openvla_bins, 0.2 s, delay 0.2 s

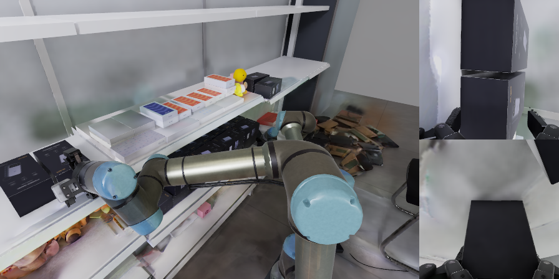R 440 16 1994, -10 23 97, -99 8 -13, 73. L -400 98 687, -70 4 71, -32 -91 -27, 87. Camera 830, 0 -85 -52

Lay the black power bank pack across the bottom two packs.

128 114 107 121 128 133 94 161 129 120 132 137 125 255
